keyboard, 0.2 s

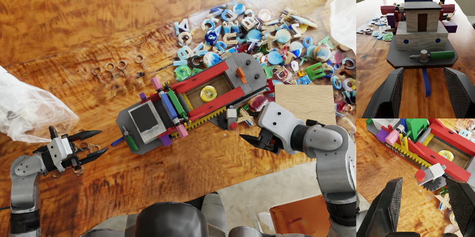R 148 639 131, -65 67 34, 46 -1 89, 44. L -184 741 116, 89 21 41, 41 2 -91, 40. Camera 846, 0 97 23, 100 0 0

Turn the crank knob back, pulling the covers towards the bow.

R> f4 w1 x1
